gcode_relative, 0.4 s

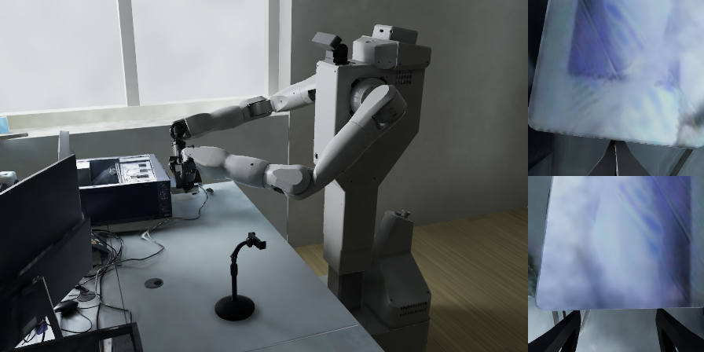R 645 -344 75, 2 52 -85, 100 -4 0, 60. L 665 -180 75, 1 -54 -84, -100 -1 0, 0. Base. Head 0 50. Camera 1031 1816 869, -31 -89 -34, -94 33 0

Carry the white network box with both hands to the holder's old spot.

T1 G91 G1 X1.3 Y-5.3 Z-2.4 A-2.9 B-0.4 C-2.3 S60.1
T2 G91 G1 X10.5 Y38.2 Z-1.3 A1.9 B-1.2 C1.5 S0.0
